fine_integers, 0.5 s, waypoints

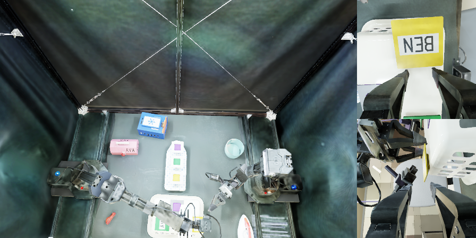R -145 -169 138, -68 74 -1, 0 -1 -100, 24. L -210 -58 127, -1 -23 -97, -100 3 0, 34. Camera -220 6 1255, 43 -1 -90, 2 -100 2
-14480,-16898,13798,-15004,-5835,5834,2425,-21004,-5794,12746,20624,-21271,2432,3359

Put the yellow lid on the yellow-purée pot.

-14479,-16896,13799,-15008,-5831,5842,2535,-20918,-4882,15475,20547,-21171,2428,3440
